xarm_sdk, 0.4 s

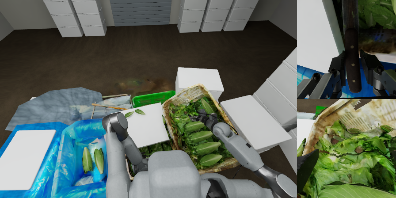R 541 -316 670, 79 23 -57, 29 -96 1, 100. L 295 207 434, 47 34 -81, -85 -5 -52, 21. Camera -46 71 1622, 62 -2 -78, -5 -100 -1
right.set_servo_cartesian([541.4, -316.0, 669.7, 178.7, -55.2, 18.1])
right.set_gripper_position(850)
left.set_servo_cartesian([294.8, 207.2, 434.3, -147.4, 15.8, -77.0])
left.set_gripper_position(178)

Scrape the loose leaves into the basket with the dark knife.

left.set_servo_cartesian([390.8, 240.1, 459.0, -150.6, 7.9, -73.1])
left.set_gripper_position(0)
